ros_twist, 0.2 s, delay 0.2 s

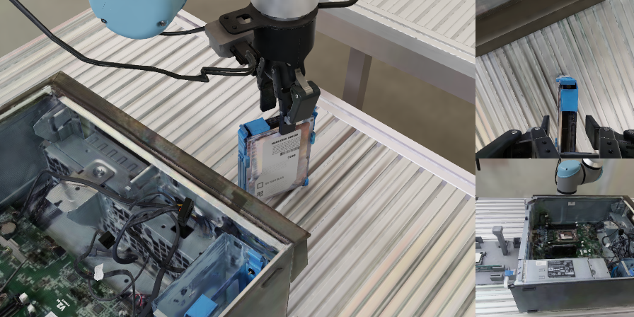R 485 375 159, 1 0 -100, -92 40 0, 43. Camera 825 -116 729, -43 52 -74, 77 64 0

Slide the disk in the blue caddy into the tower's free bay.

twist: {linear: {x: 0.000, y: 0.000, z: -0.009}, angular: {x: 0.00, y: 0.00, z: 0.00}}
gripper: {position: 0.044}
